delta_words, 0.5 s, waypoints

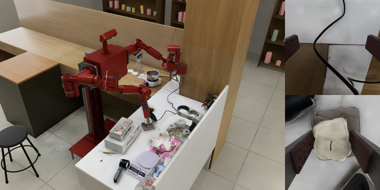R 44 1244 1478, 17 98 2, 10 0 -99, 47. L 284 1133 1869, -1 100 -2, -84 0 54, 94. Camera 1299, 0 56 83, 100 0 0

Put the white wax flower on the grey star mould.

R down 5 near 2 tipaway 0 open 40
